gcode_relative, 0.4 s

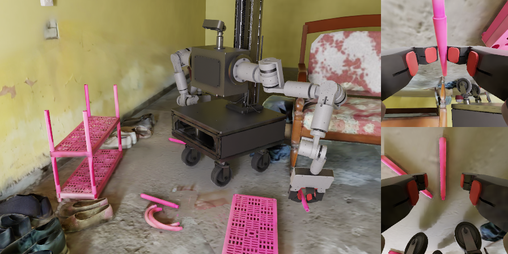R -226 -513 96, -1 1 -100, -94 34 2, 106. L -95 608 79, -34 -40 -85, 73 -68 3, 2. Camera 1239 1547 1042, -52 -78 -34, -83 56 0

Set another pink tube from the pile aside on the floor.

T2 G91 G1 X-7.5 Y6.2 Z-3.0 A0.1 B-0.3 C-0.9 S0.0
